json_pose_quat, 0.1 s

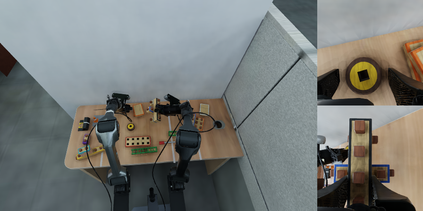R 387 -62 132, 38 67 -64, 4 -70 -71, 31. L 483 186 23, 40 -7 -91, -18 -98 -1, 74. Camera -173 -37 1026, 56 -3 -83, -4 -100 0
{"right": {"position": [0.387, -0.062, 0.132], "rotation": [0.382, -0.904, 0.059, -0.185], "gripper": 0.031}, "left": {"position": [0.483, 0.186, 0.023], "rotation": [0.015, 0.974, -0.089, 0.209], "gripper": 0.074}}

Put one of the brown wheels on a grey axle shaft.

{"right": {"rotation": [0.381, -0.904, 0.058, -0.185], "gripper": 0.000}, "left": {"position": [0.483, 0.186, 0.022], "rotation": [0.018, 0.974, -0.088, 0.208], "gripper": 0.032}}
